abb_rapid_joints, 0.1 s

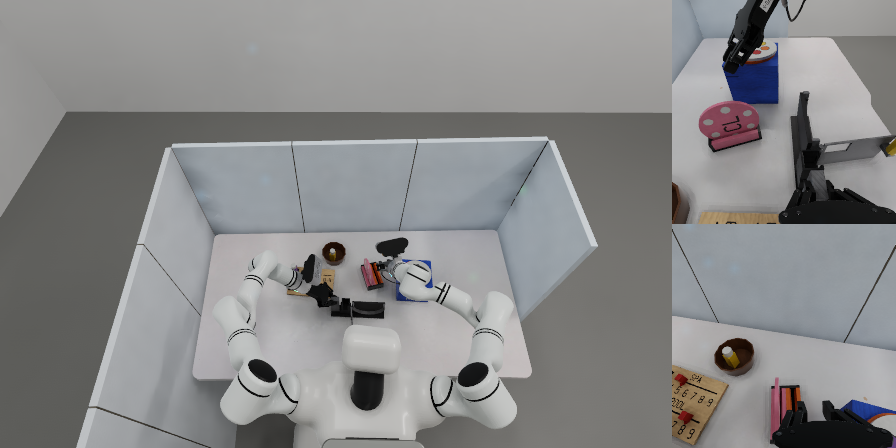R joints 53 95 -127 -87 -149 -66 231, 501 -94 154, 60 16 -79, 25 -97 0, 25. L joints -49 -97 111 34 81 74 -82, 386 86 88, -2 -66 -75, -100 3 0, 16. Camera -181 45 1381, 57 3 -82, 2 -100 -2
T_ROB_R: MoveAbsJ [52.5,95.1,-127.2,-86.6,-148.6,-65.9,231.4], vmax, fine, tool0;
T_ROB_R: g_MoveTo 24.7;
T_ROB_L: MoveAbsJ [-48.9,-96.9,110.8,34.1,80.8,74.0,-82.1], vmax, fine, tool0;
T_ROB_L: g_MoveTo 16.0;

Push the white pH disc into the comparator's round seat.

T_ROB_R: MoveAbsJ [54.2,92.7,-122.5,-81.1,-141.6,-68.3,225.7], vmax, fine, tool0;
T_ROB_R: g_MoveTo 25.7;
T_ROB_L: g_MoveTo 0.0;
